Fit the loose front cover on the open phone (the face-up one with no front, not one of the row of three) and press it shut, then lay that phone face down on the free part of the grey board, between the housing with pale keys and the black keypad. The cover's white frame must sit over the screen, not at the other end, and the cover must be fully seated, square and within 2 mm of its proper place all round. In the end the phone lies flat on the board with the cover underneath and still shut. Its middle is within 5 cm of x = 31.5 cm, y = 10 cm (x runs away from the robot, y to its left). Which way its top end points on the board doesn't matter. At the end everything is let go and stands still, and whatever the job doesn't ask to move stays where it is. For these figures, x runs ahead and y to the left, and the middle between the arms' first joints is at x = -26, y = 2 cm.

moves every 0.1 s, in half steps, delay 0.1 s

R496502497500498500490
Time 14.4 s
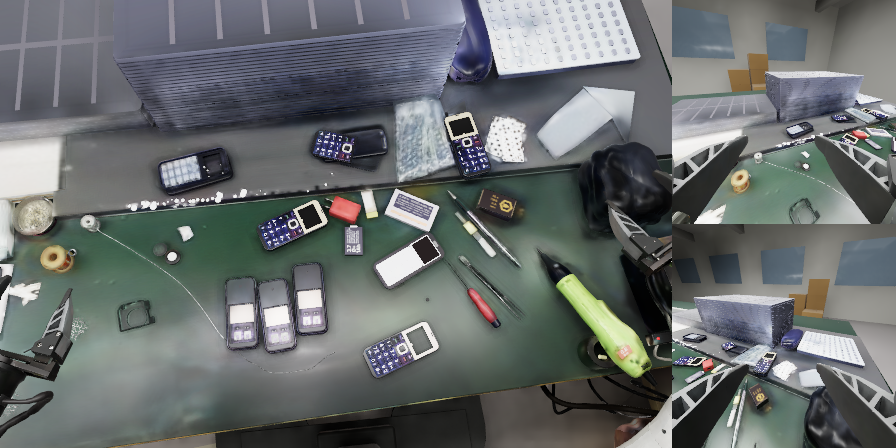C572 R598668318450525583585498552083e588694214 L401670284523526594597499477083e431677162

R493502495498496498490
R471512481497486491495e531484463
R450518469496474487500e541476448
R427536451491462478500
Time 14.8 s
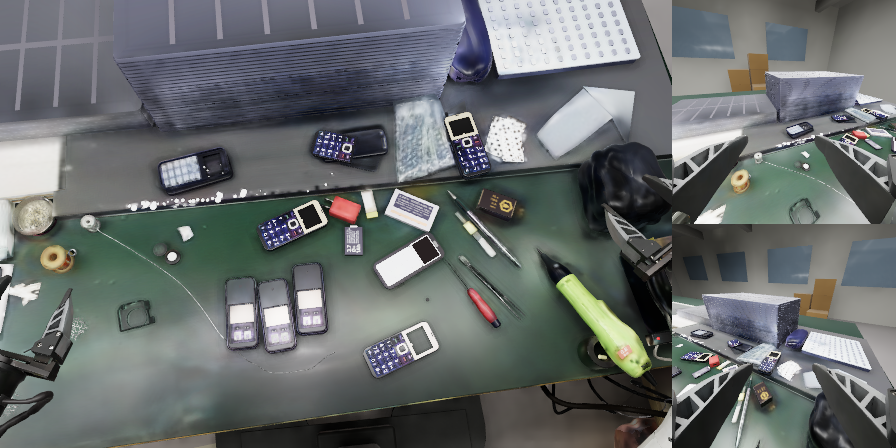C572 R594669315445527579581495558074e592692211 L401670284523526594597499477083e431677162

R411540440490452474500
R399544435489448472500e558456457
R396544432489446472500e567448463
R393550427487444469500
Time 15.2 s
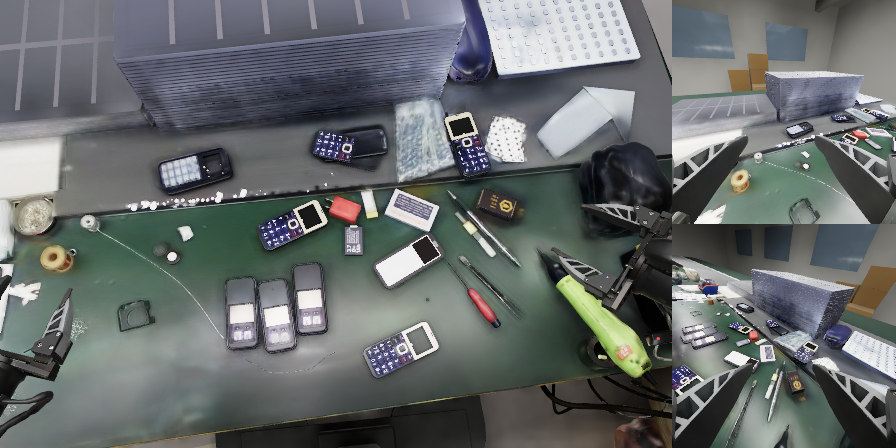C572 R576676303429544555555487582074e602685203 L401670284523526594597499477083e431677162

R393546427489444470500
R395544428491444470500e570438520
R395544428489442472500e581424540
R395554424487442469500
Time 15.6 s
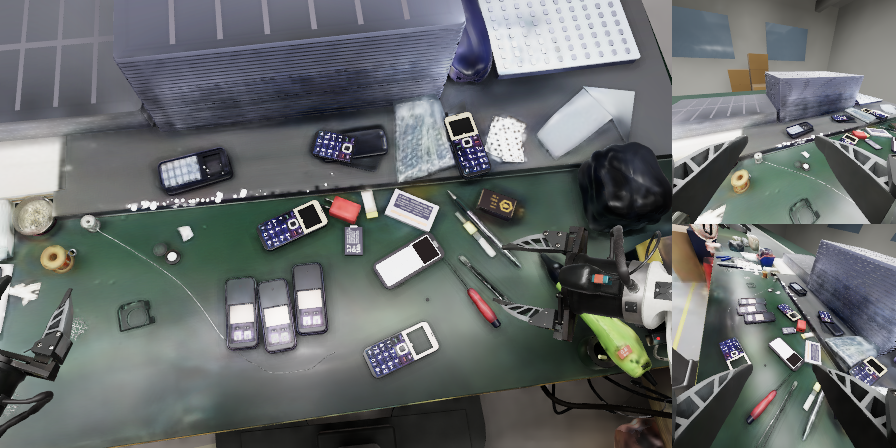C572 R551687287426565516509487599074e616673208 L401670284523526594597499477083e431677162

R395556426489444470500
R404570431490448474500
R413582439492450476500e513452630
R435584455493462481500e489486602
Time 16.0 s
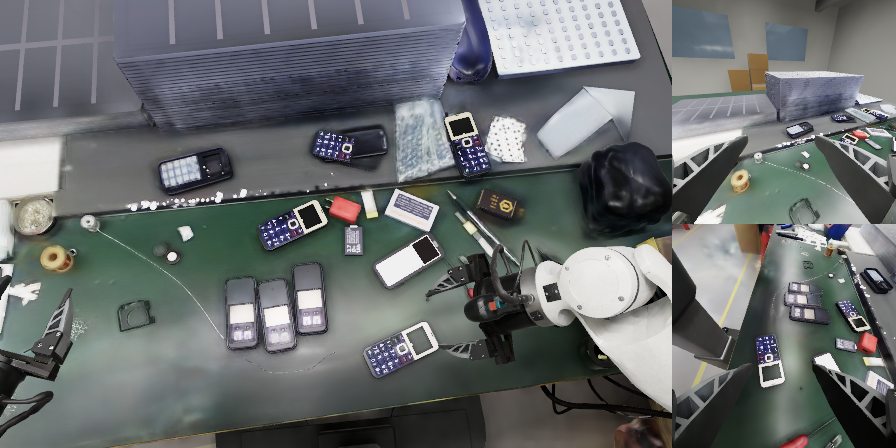C572 R533699275438577488475494597074e624663224 L401670284523526594597499477083e431677162

R453586466495472483500e472518572
R473562479497486493500
R489538492498494498500
R498522500
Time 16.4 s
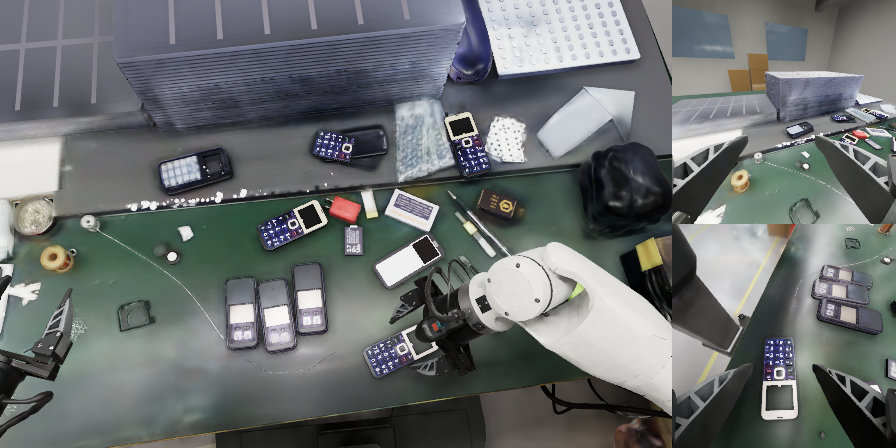C572 R525713269448582477459500591074e621664237 L401670284523526594597499477083e431677162

R498508498
Re507486505
Re507486505
hold
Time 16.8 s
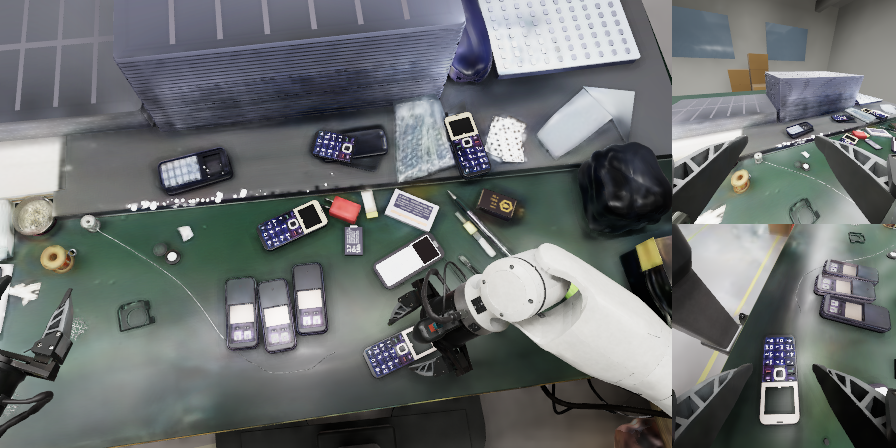C572 R525715269448582476459500591074e621664238 L401670284523526594597499477083e431677162

hold
hold
R500504500
R500506500
R500510498
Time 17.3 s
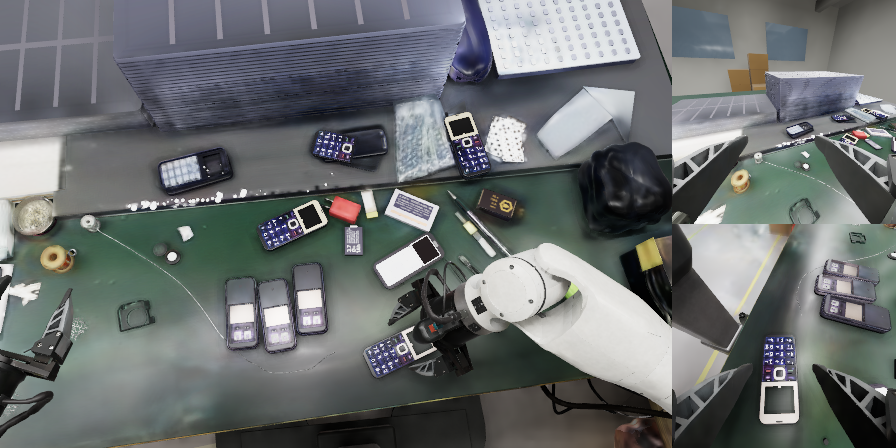C572 R525715269448582476458500591074e621663238 L401670284523526594597499477083e431677162

R500512498
R500508498
R500508498e505488507
R500510498e505488507
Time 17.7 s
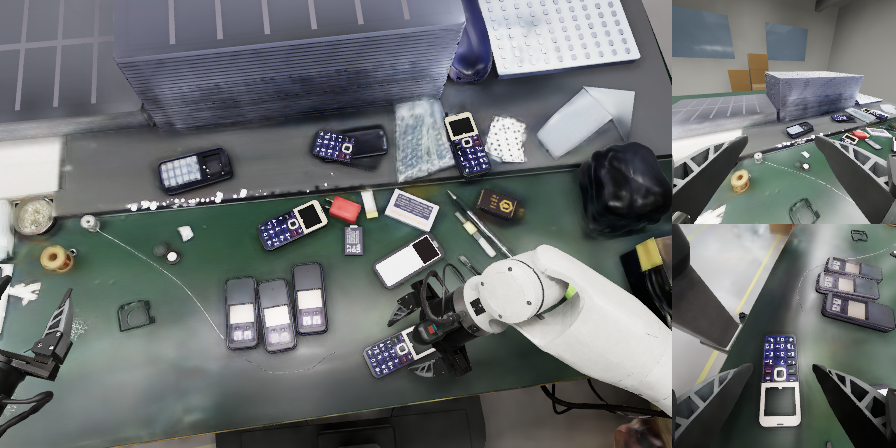C572 R525717268448582476458500591074e621663238 L401670284523526594597499477083e431677162

R502510500
R500508500
R500506500
R502508500
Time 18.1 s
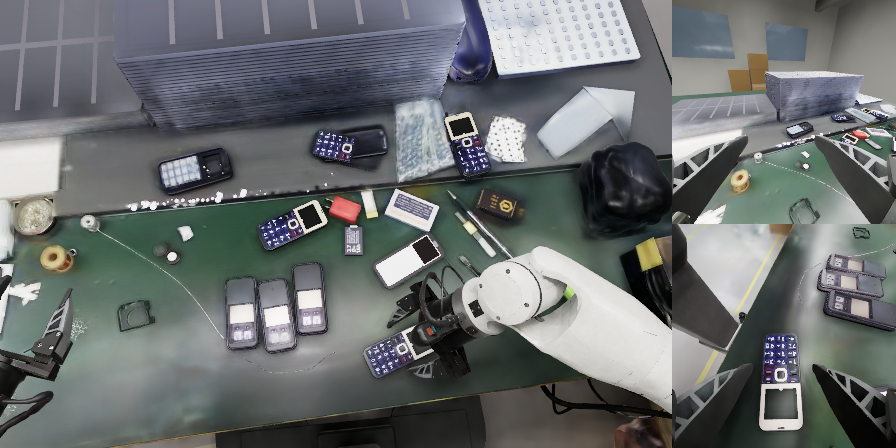C572 R525718268448582476458500591074e622662238 L401670284523526594597499477083e431677162

R502510498
R500510498500498500500
R500510498
R502508500
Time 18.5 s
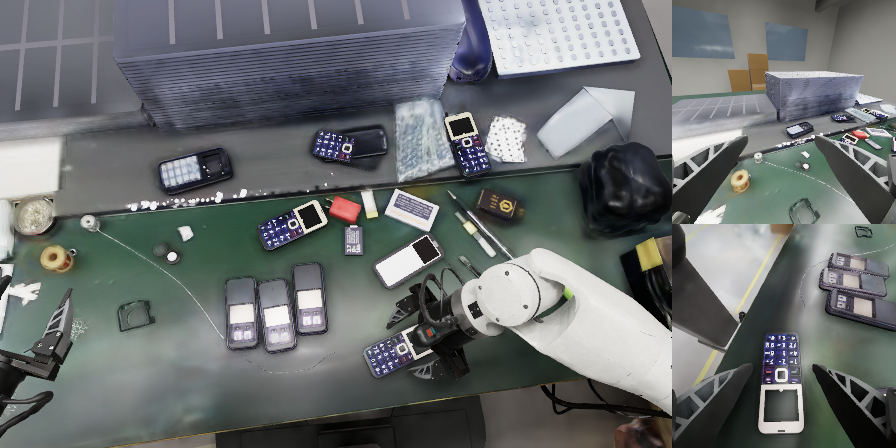C572 R525720268448582476457500590074e622663238 L401670284523526594597499477083e431677162

R502508500
R500510498
R500512498
R500512498
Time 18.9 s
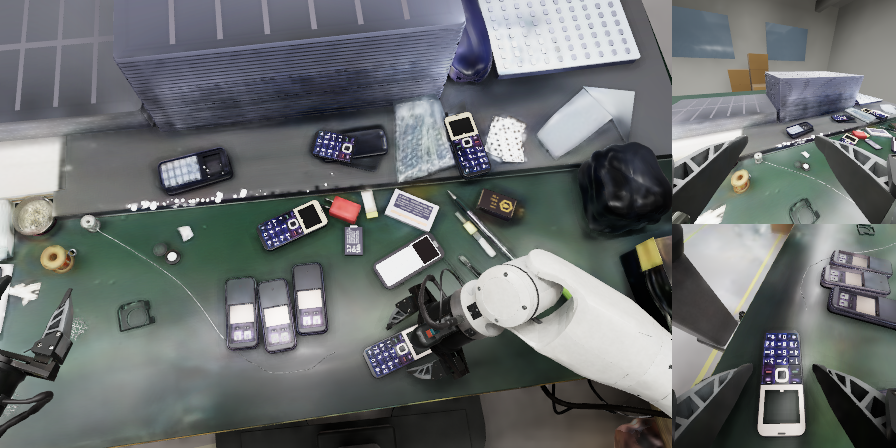C572 R525721268448582476457500590074e622663238 L401670284523526594597499477083e431677162

R500508498e501494504
R500506498e501494506
R502506502
R502508502
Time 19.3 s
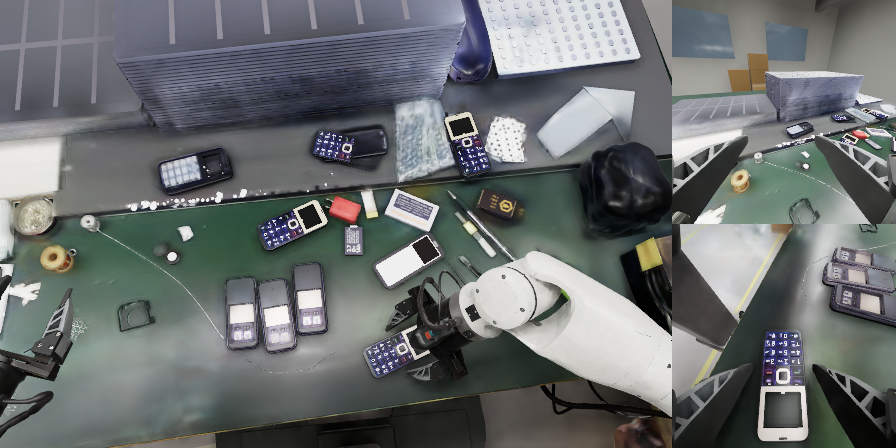C572 R525722267448582476457500590074e622662238 L401670284523526594597499477083e431677162

R502508502
R500508500
R500510500
R500510500
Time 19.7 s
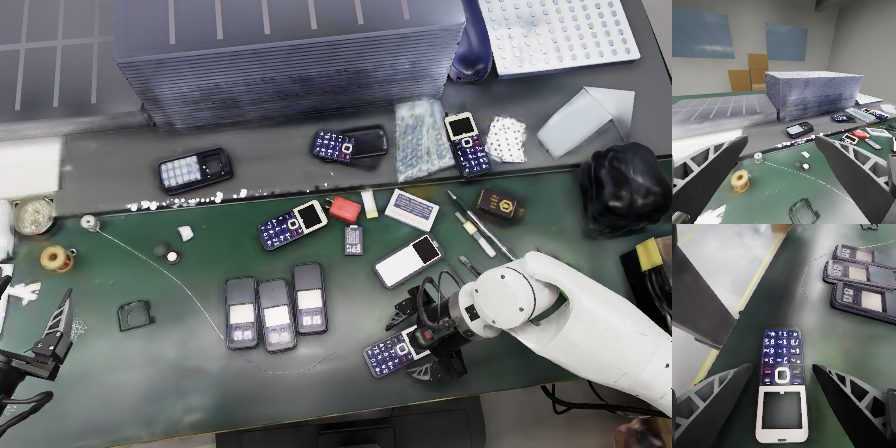C572 R525723267448582476457500590074e621663238 L401670284523526594597499477083e431677162

R502510500
R500500500
R500500500500500500500
R500498500
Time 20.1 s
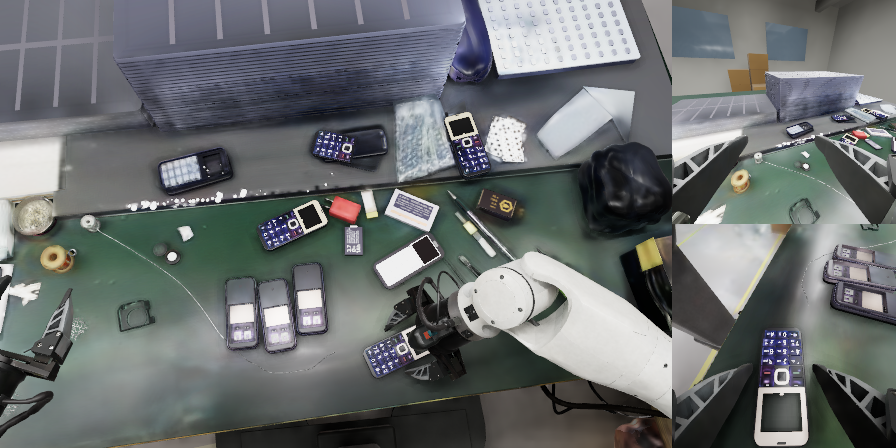C572 R524724267448582476457499590074e621663238 L401670284523526594597499477083e431677162

hold
hold
R500500500500500500466
R500500500500500500466
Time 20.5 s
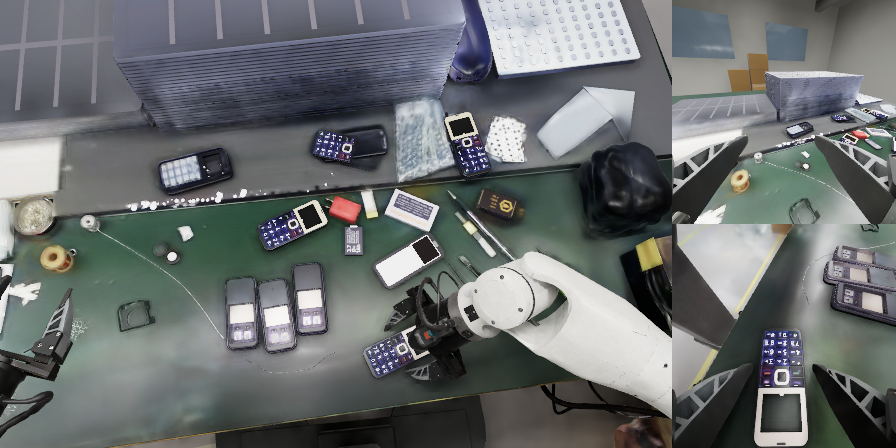C572 R524724267448582476457499590067e621663238 L401670284523526594597499477083e431677162

R500500500500500500481
R500500500500500500488
R500500500500500500488
R500500500500500500488
R500494500
R500488500
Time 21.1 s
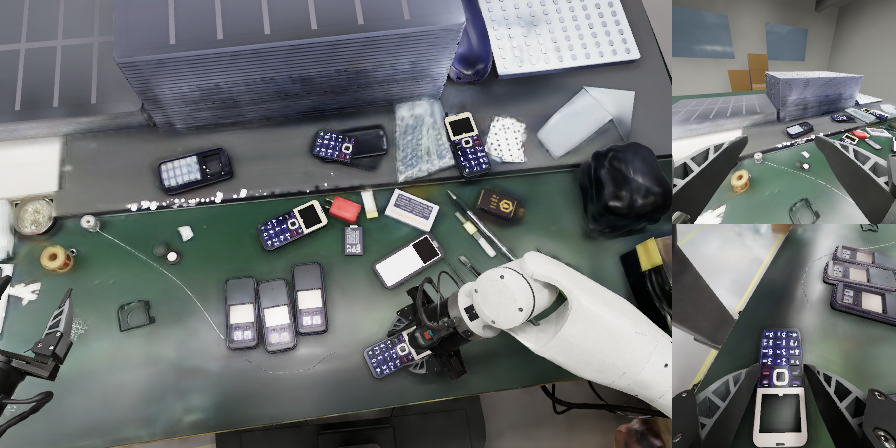C572 R524723267448582475457499590053e621663238 L401670284523526594597499477083e431677162

R501470506
R502452512
R504452539502498500490
R508460560502494500490
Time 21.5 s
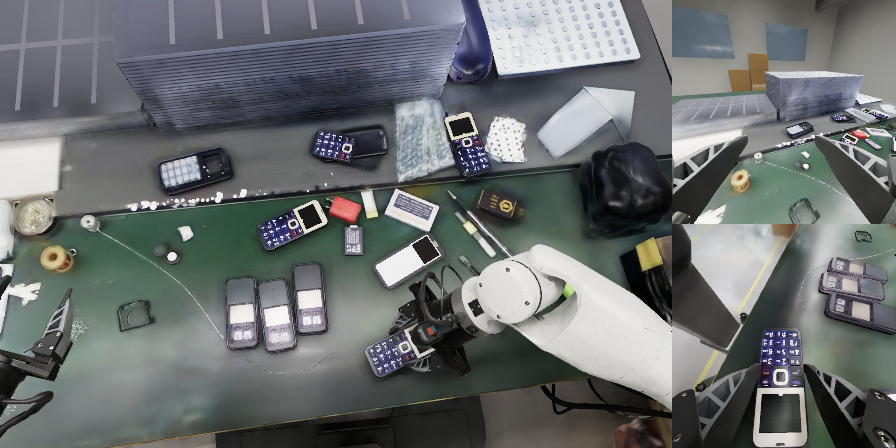C572 R525717269448582474456500590053e621662240 L401670284523526594597499477083e431677162

R510476595502494500490
R513490616502494500490
R514500622502494500490e458498570
R515500618502494500490e458488572
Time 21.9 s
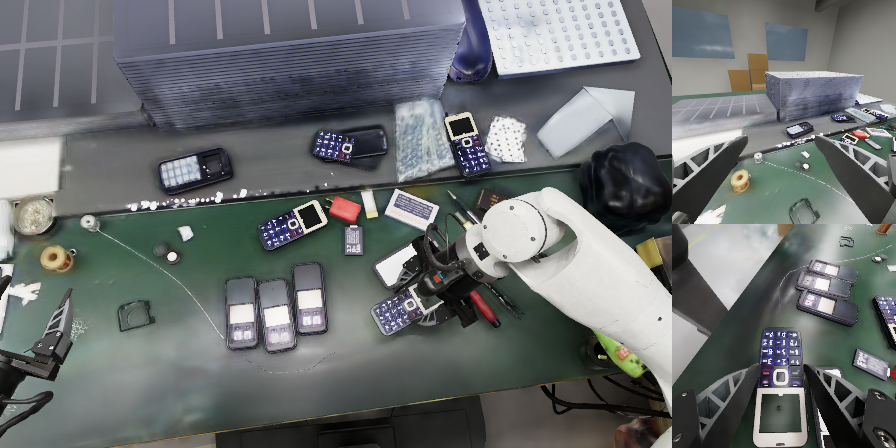C572 R527713287449581471450499587053e615664250 L401670284523526594597499477083e431677162

R513502591500494498490
R507504566
R504512535
R503516517e504478515
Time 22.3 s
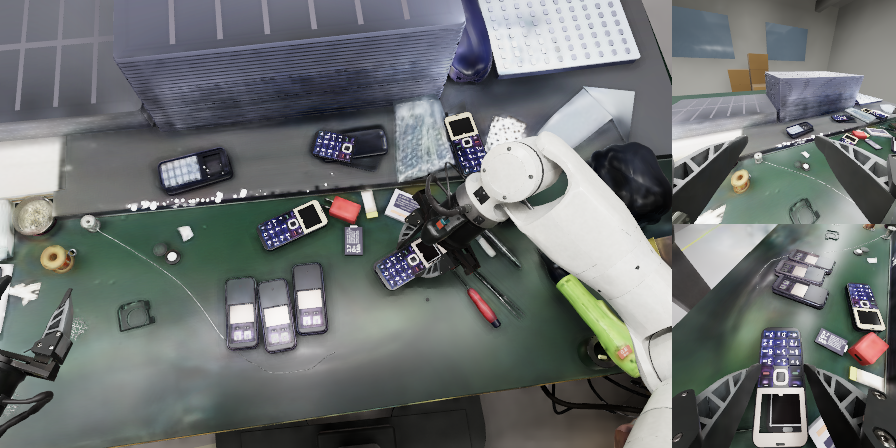C572 R529713303451581470447499585053e608663260 L401670284523526594597499477083e431677162

R501512504e510470512
R506506503
hold
hold
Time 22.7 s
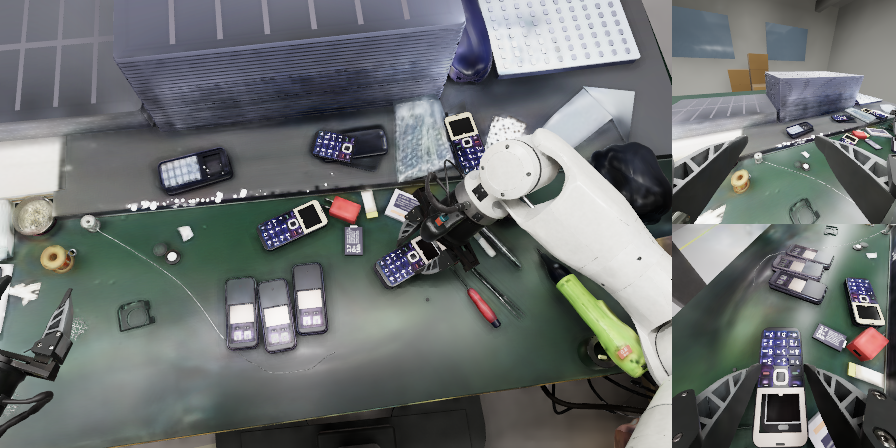C572 R529715304451582470447500585053e609660262 L401670284523526594597499477083e431677162

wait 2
R500506502
R500512502
R500516502
R500518502e502484511
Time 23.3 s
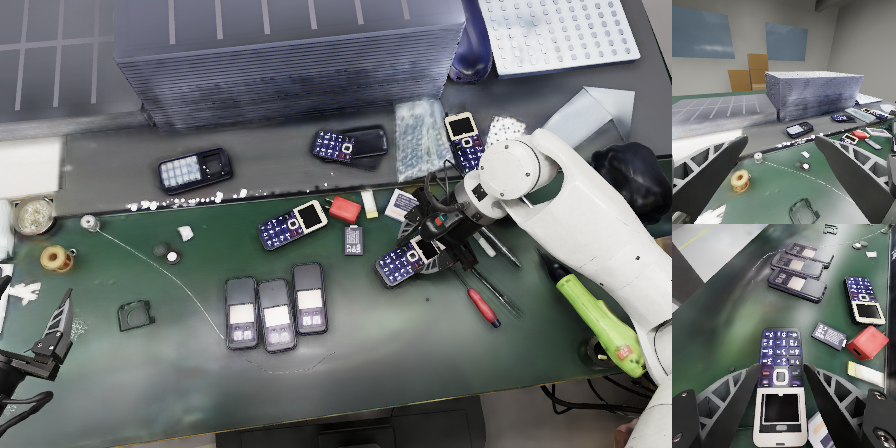C572 R529716305450582470447499585053e609659262 L401670284523526594597499477083e431677162

R498516500e504478511
R504512501
R502512500
R502512500
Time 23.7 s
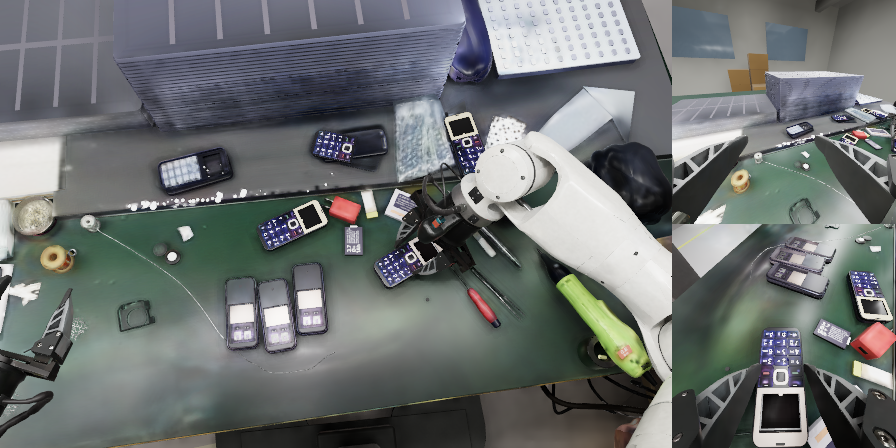C572 R529719305451582470447499585053e609657263 L401670284523526594597499477083e431677162

R502512498e503486505
R505512497e505482505
R509512495
R509514493
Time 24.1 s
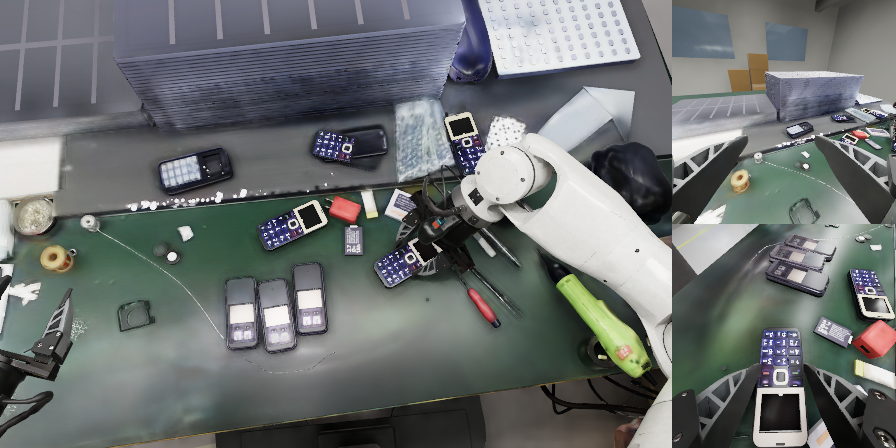C572 R529720305450581470447499585053e610655264 L401670284523526594597499477083e431677162

R511516494
R511516494
R507512495
R507510495e504490503
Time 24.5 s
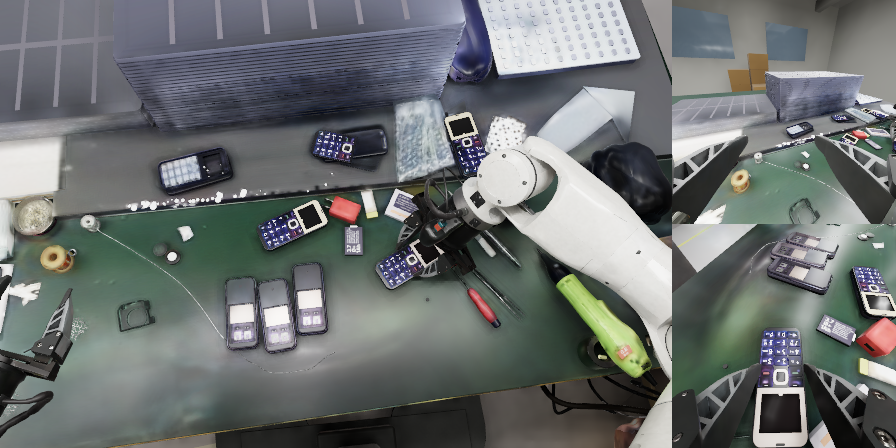C572 R529721305450581470447498585053e610655264 L401670284523526594597499477083e431677162

R507510495e504490503
R507512495
R507512495
R507510495
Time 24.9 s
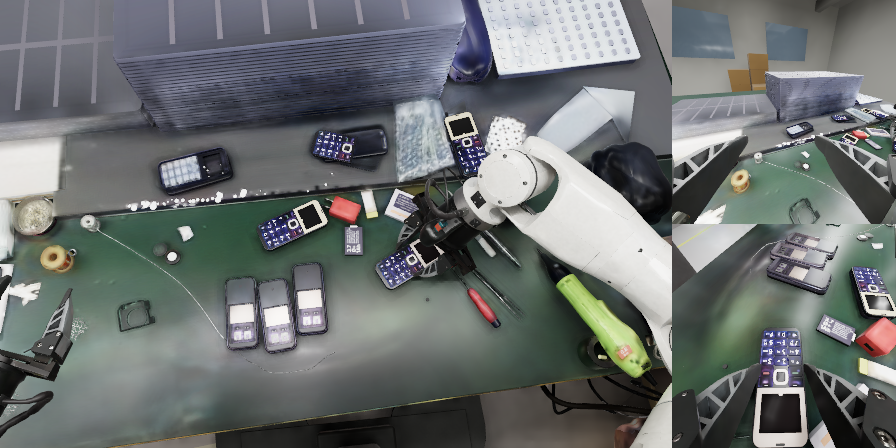C572 R529721305450581470448498585053e611654264 L401670284523526594597499477083e431677162

R507510495
R507510495
R507504495 L504500501500500498491
R507498495 L508500503500502498491
R502474498498500500490 L529496511502504490495
R495448503496500501490 L548494518503508482500
R482428513488508512490 L575492527507512473500
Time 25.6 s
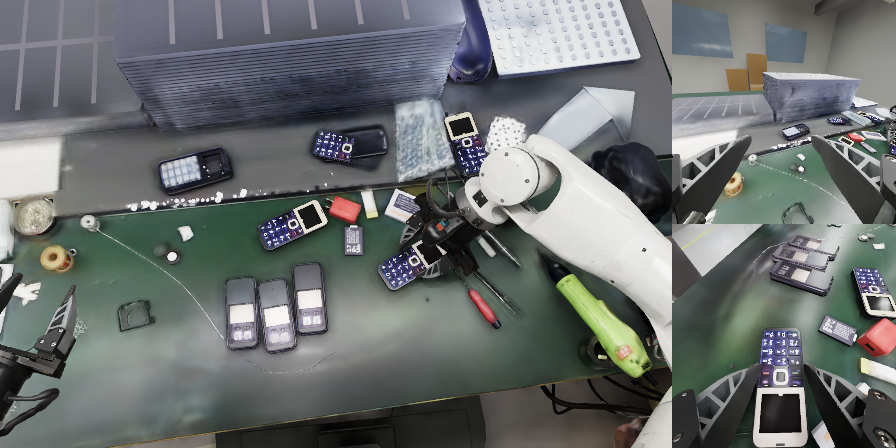C572 R530718304450581469448501585053e611653264 L405670285526524593597494475075e432679163

R473420518481514519490 L592490534508514467500
R465424525471522528490e489490516 L603488538508516463500
R455422529462526536490e483500515 L607486538509518461500
R456428533457530537490 L607488538509518461500
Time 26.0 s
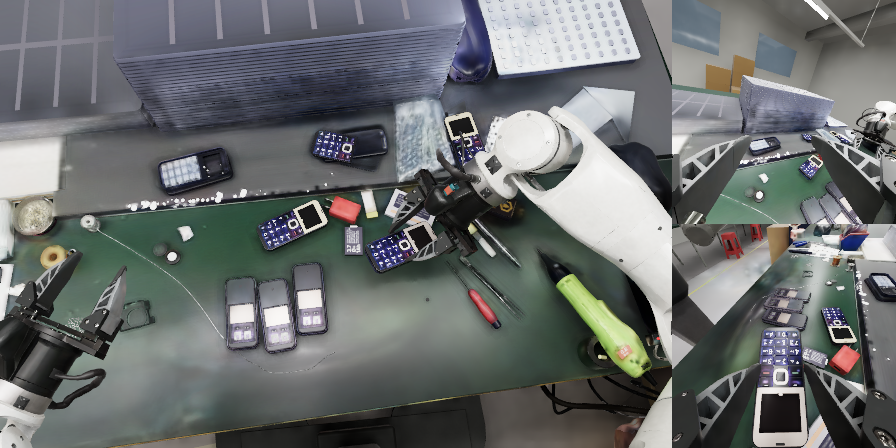C572 R522700308430560461459511591053e609652267 L427668293542509590587469462075e437686169

R452424533455532541490 L607486540509516461500
R452426531453530541490 L607486538507516461500
R452426531453530541490 L607486538509518461500
R452424531453530541490 L605486538509518461500
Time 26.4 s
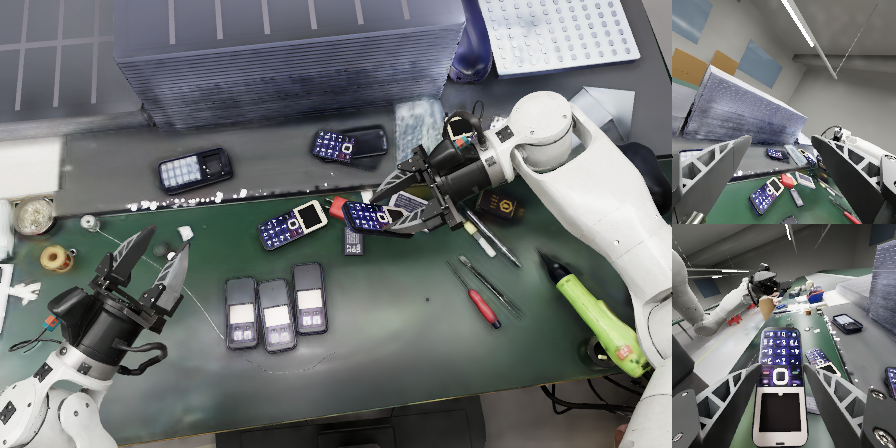C572 R512685313410526464472529591053e605656267 L447665301552492585572450452075e445692176

R453426529453530541490 L603490540507516461500
R453426529453530541490 L603488540509516461500
R453424525452528543490 L603490540509518459500e550516541
R454428521457526541490 L597492537507516461500e548512540
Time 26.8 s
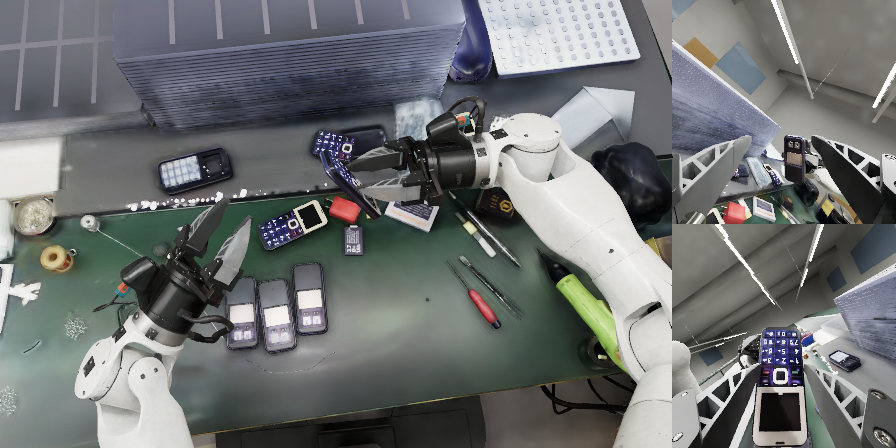C572 R502668321402487485480553582053e603665264 L469663309557471577549436440075e456697185

R457432517459524538490 L593494536504516464500
R467446513469518529490 L572494528505512472500
R477458506478512523490 L551496521503508480500
R487476504488506512490 L529500511502504488500
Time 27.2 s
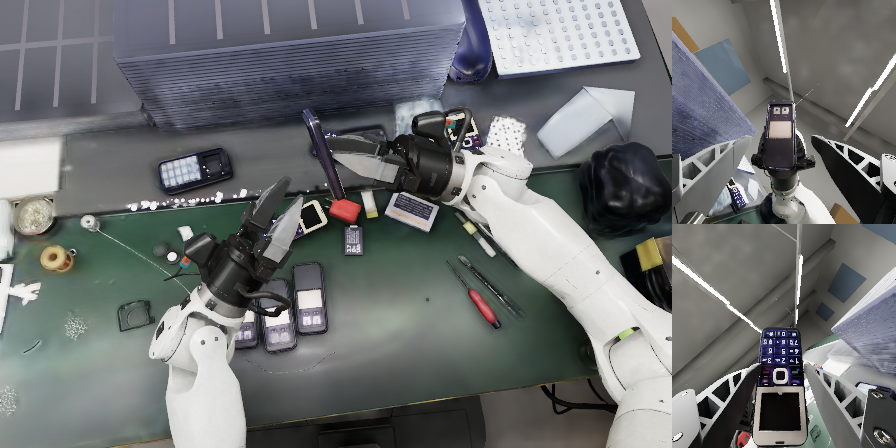C572 R493654326408461509477570568053e600673258 L487661316555454570526430434075e465699192

R494488499495502505490 L513500504
R500494502
hold
hold
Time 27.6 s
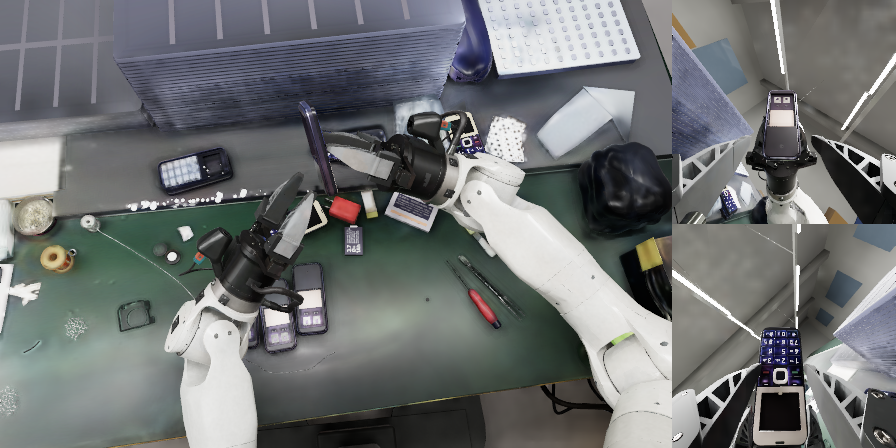C572 R493653326409460511477571567053e599674257 L489661316554453569524429433075e467699194

hold
L503498505
L505494507
L511488518
L520484526
L520484526
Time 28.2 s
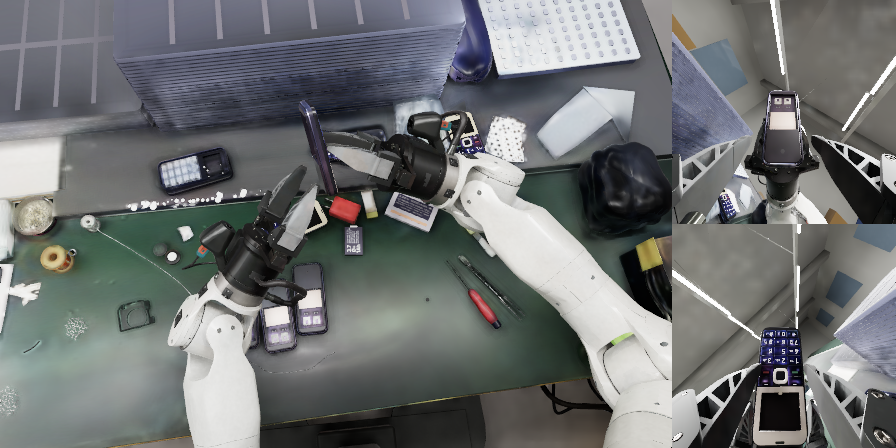C572 R493653326409459511477571567053e599675257 L490659319554452569524430433075e468699196

L517488521
L508494512498502500466
L503498505498502500466
L500500502500500500480
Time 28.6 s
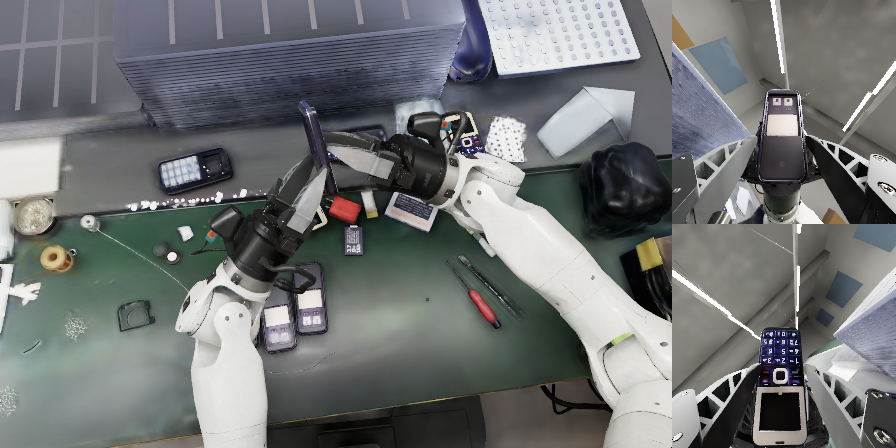C572 R493653326409459511477571567053e599675257 L493657322555453569523429433053e469699200

L498502502500498500487
L498502502500498500487
L498502500500500500487
hold
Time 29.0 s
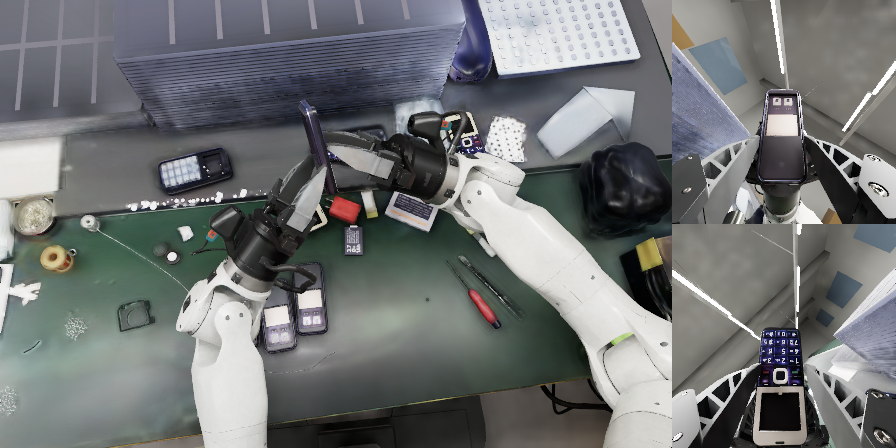C572 R493653326409459511477571567053e599675257 L493657322555452569523429433053e469699200

hold
R500500498500500500522
R500500498500500500522
R502502500500500500514
hold
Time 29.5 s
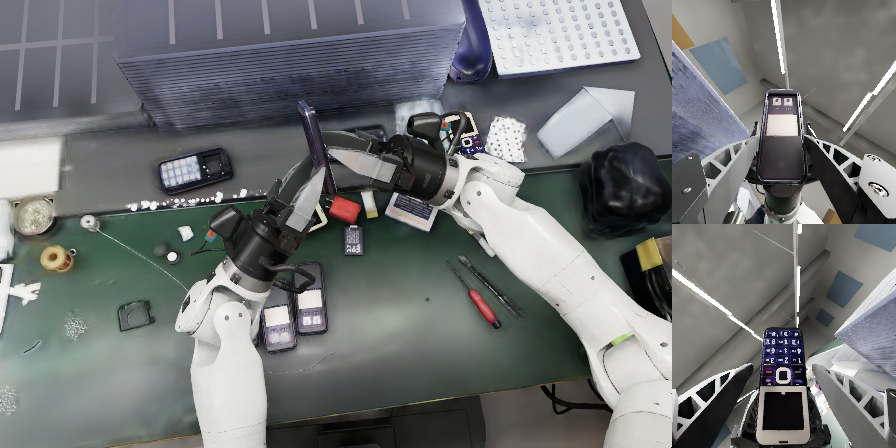C572 R493653326409459511476571567073e599675257 L493657322555453569523429433053e469699200

hold
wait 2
R504502501
R508502501
R534506502 L500502502500500502490
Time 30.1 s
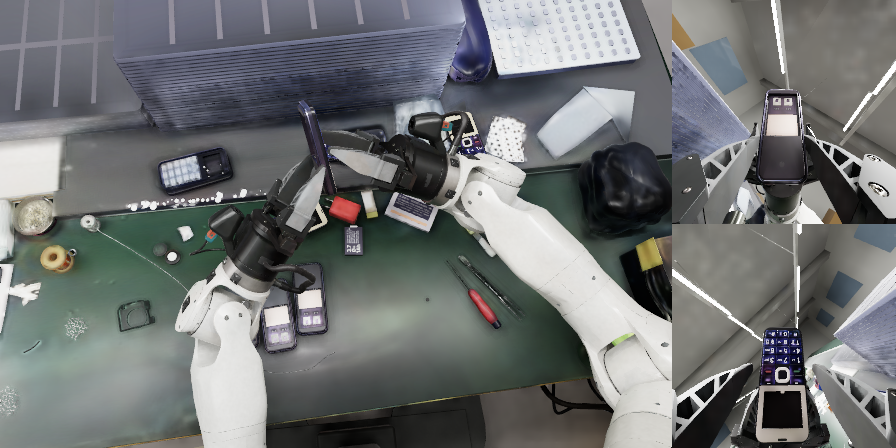C572 R494653326409459511476571567073e601674256 L493657322555453569523429433053e468699200

R557512501 L499504504499500504490
R586520506 L492520513495502517490
R605524505 L485534520491502531490
R614526509 L471550530488502547490
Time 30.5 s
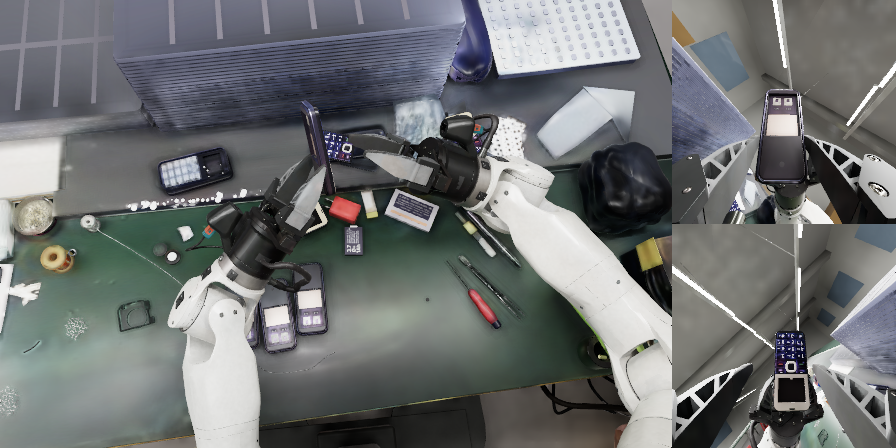C572 R507656326409459510476570567073e606672254 L492660324559459569529430435053e464699202

R610526506e531490471 L466562535486506559490
R586522506e518496477 L457568541485504564490
R566516507 L458570544483504566490
R536508502 L461572542483506566490
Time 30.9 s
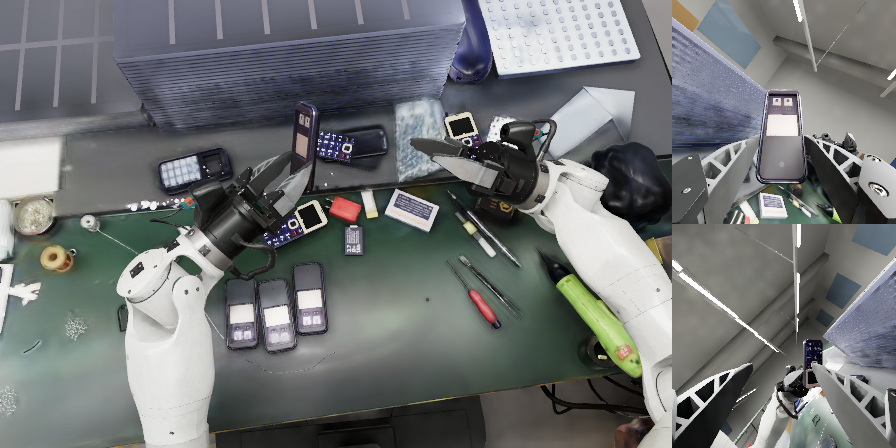C572 R527660327409459511476570567073e612669249 L485674331572497570555442440053e446696210

R516506503 L458570544483506566490
R502502498 L458572544483506566490
L456570543483506566490e426432567
L459570540483506564490e440430567
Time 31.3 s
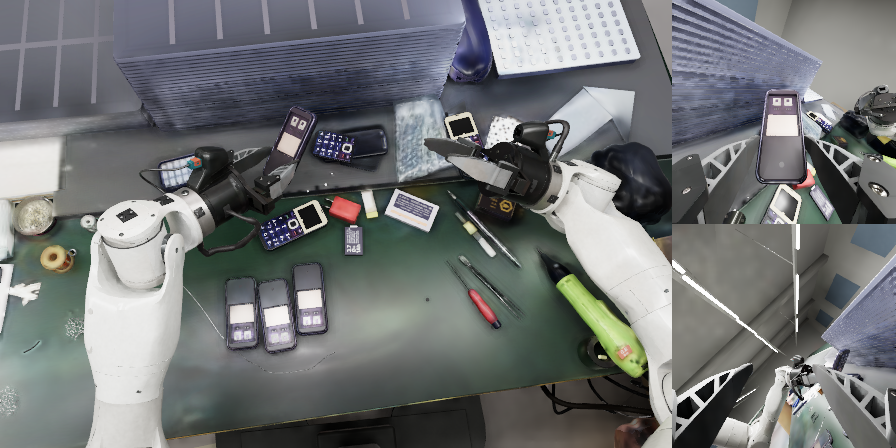C572 R531661327409459511476571567073e613668248 L477689340566541564575467443053e430686223

L457570539485504564490
L466566533487504551490
L471562526490502537490
L480552513492500523490
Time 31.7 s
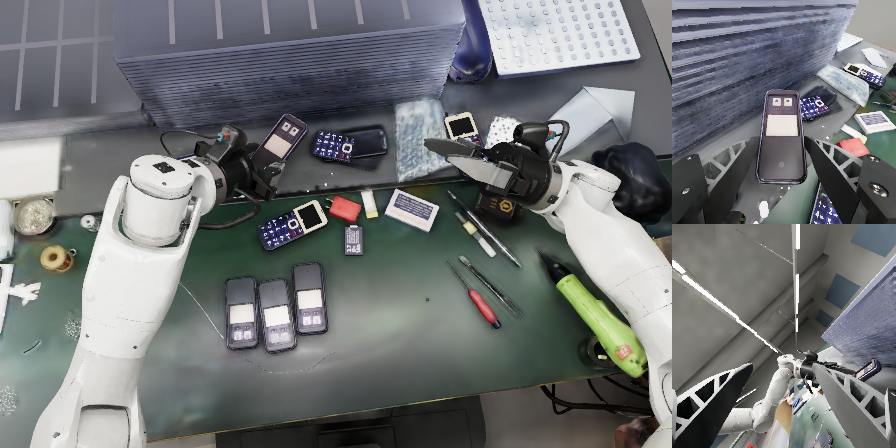C572 R531661327409459511476571567073e613668248 L469704347545570556581494442053e422675235

L493538507496500510490
L497520506e493490505
L499508504e489488502
L495500503
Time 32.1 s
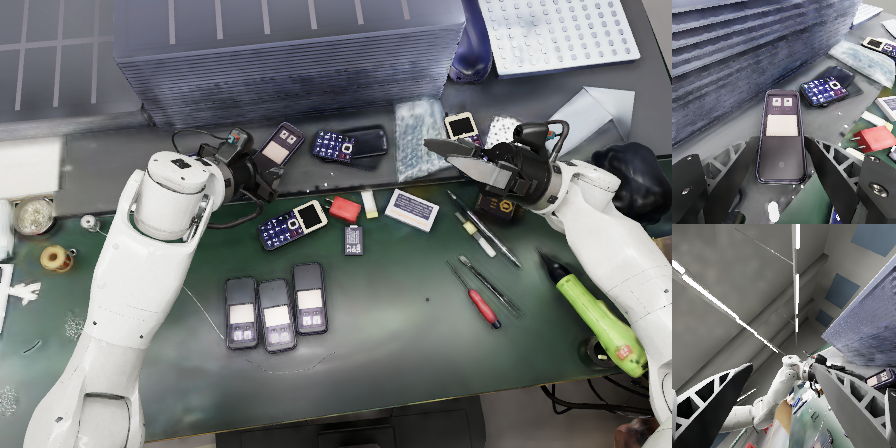C572 R531661327409459511476571567073e613668248 L468711348540574554581498442053e422673238

hold
hold
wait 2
L498504502
L498508502
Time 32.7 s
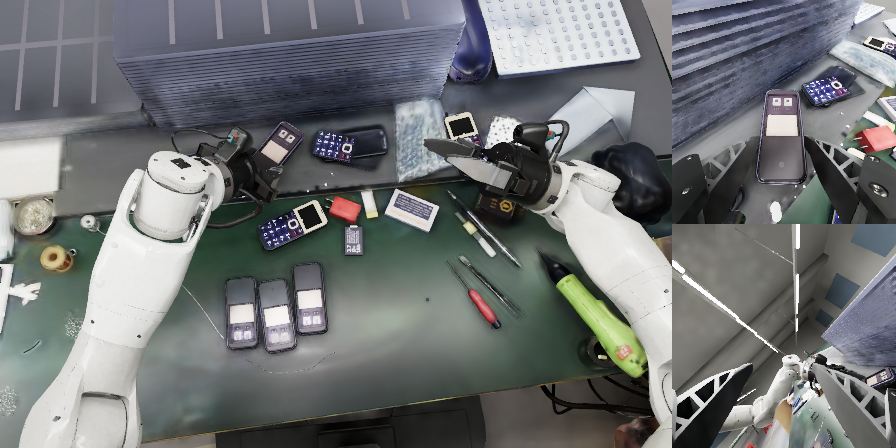C572 R531661327409459511476571567073e613668248 L468711348540574554581499442053e421672238

L500508500
L500508498
L502510500
L502508500e491490503
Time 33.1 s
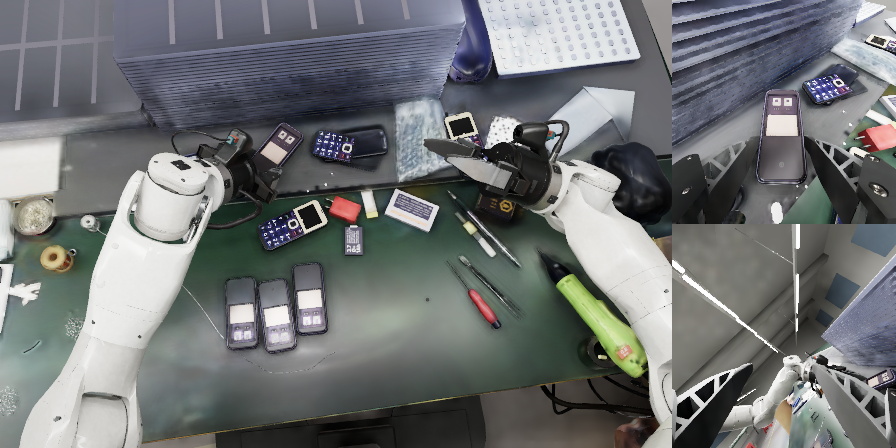C572 R531661327409459511476571567073e613668248 L467712348540574554582499442053e421672238

L502506500e489488502
L496504501
L500506500
L498508500
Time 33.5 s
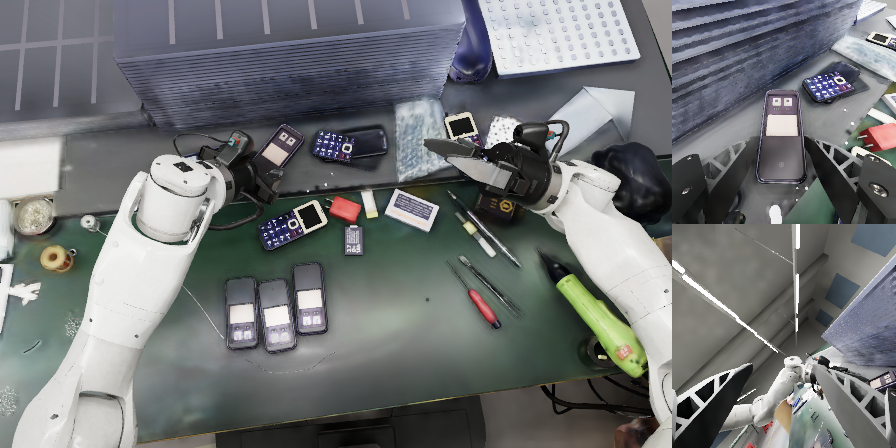C572 R531661327409459511476571567073e613668248 L468714348540574554581499442053e420671238

L500508500
L500508500
L500510500e493490503
L500500500
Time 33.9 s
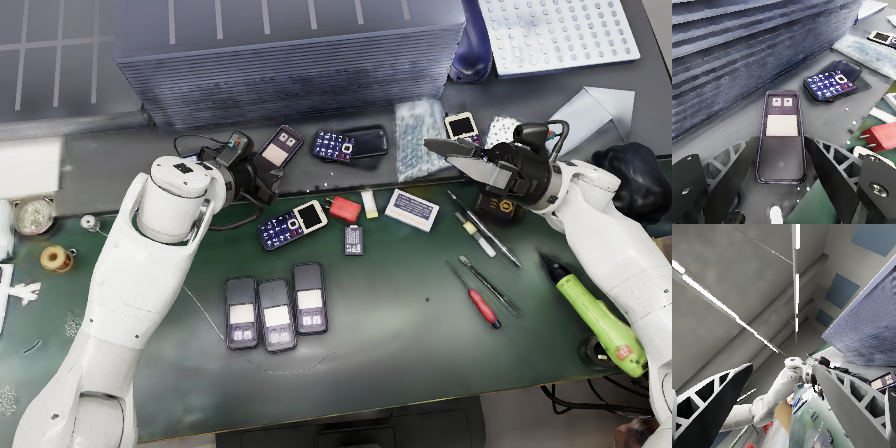C572 R531661327409459511476571567073e613668248 L468715348540574554581499442053e420671238

L500500500500500500490
hold
hold
hold
L500500500500500500517
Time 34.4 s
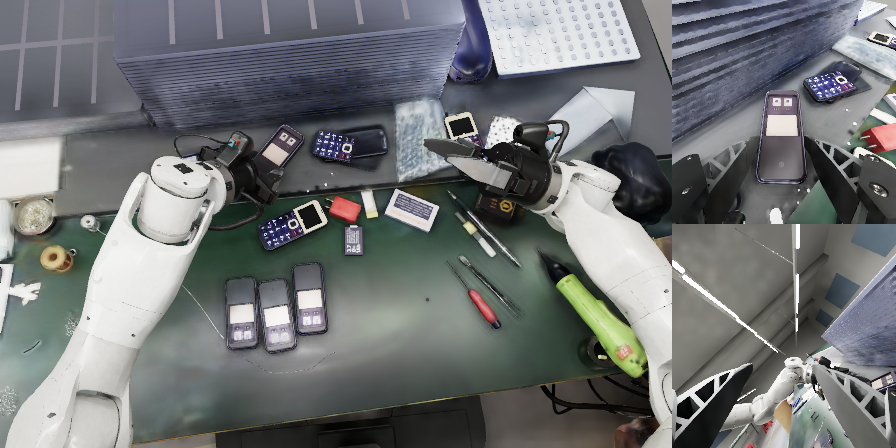C572 R531661327409459511476571567073e613668248 L468715349540574555581499442053e419670238

L500500500500500500517
L500500500500500500512
hold
hold
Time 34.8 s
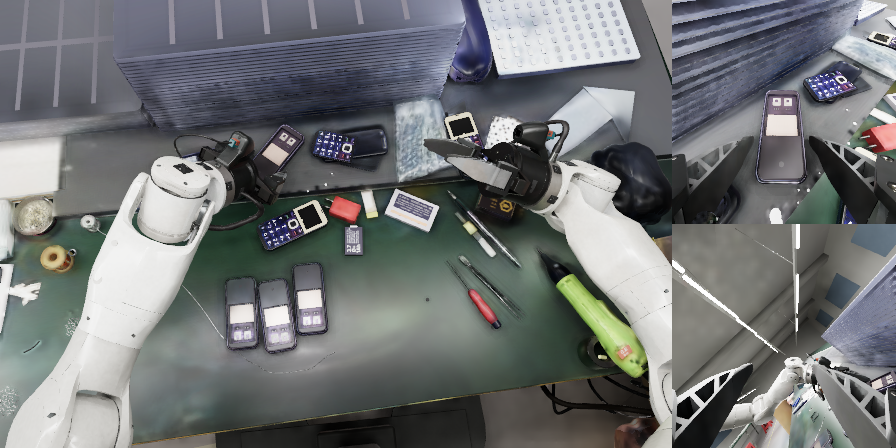C572 R531661327409459511476571567073e613668248 L468715349540574554581499442069e419670238

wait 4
L497482495
L493466491
L490438484
L489420478e465466490
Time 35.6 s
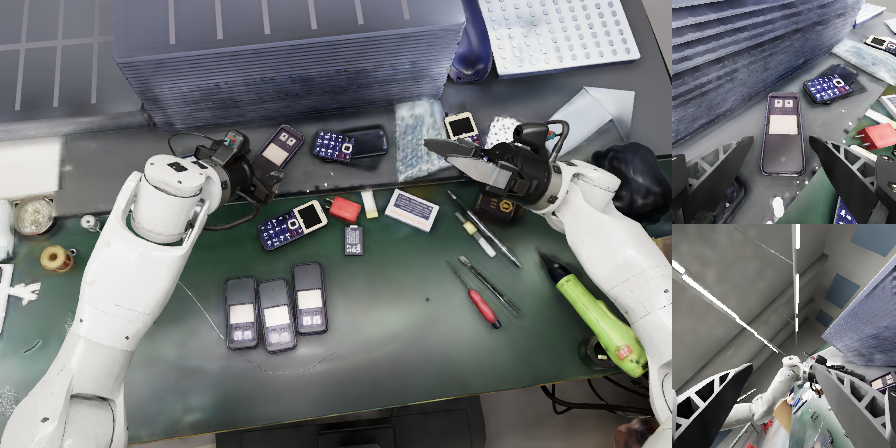C572 R531661327409459511476571567073e613668248 L466709346540574554582498443069e417667237

L489422482e467462492
L490436484
L498462489
L499480496
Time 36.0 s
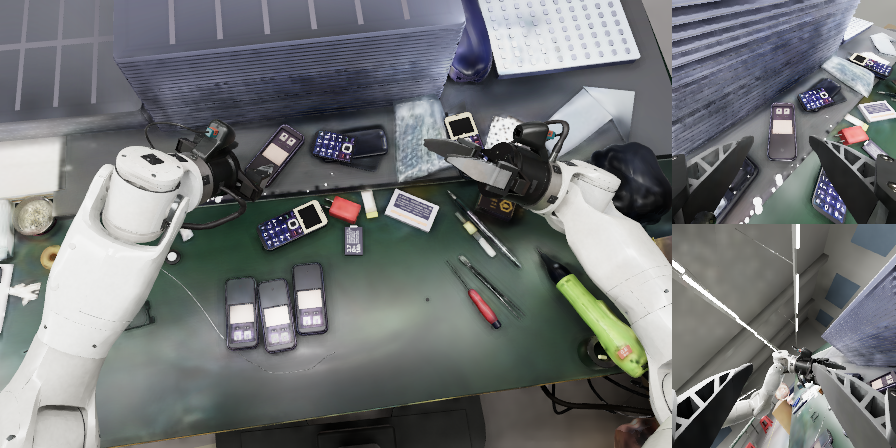C572 R531661327409459511476571567073e613668248 L464696344540574555582499442069e412663236

L501494496
L502496498e492486501
Le492488501
hold
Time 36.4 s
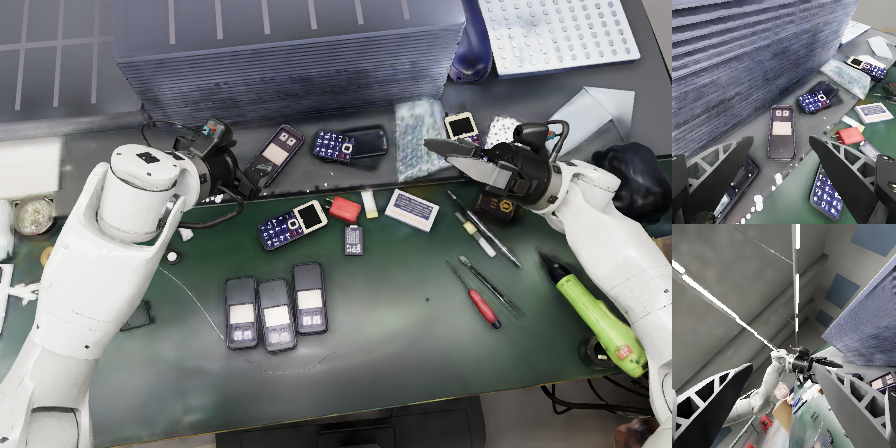C572 R531661327409459511476571567073e613668248 L464695343540574555582498442069e411661235

hold
hold
hold
hold
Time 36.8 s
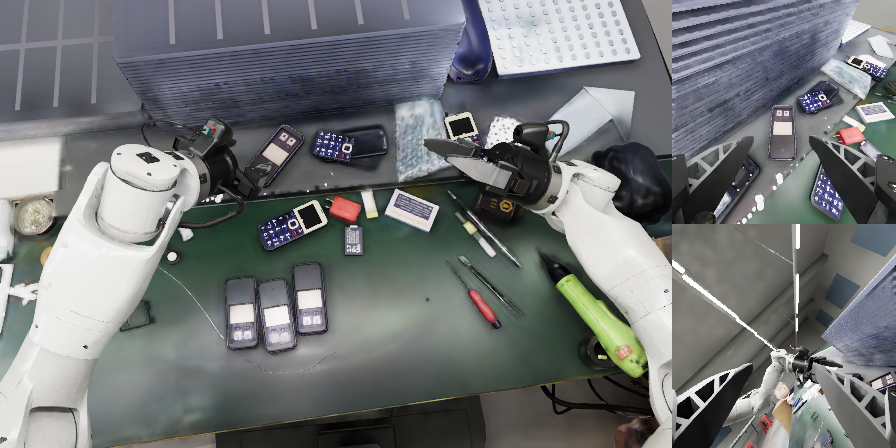C572 R531661327409459511476571567073e613668248 L464695343540574555582499442069e411661235

hold
hold
hold
hold
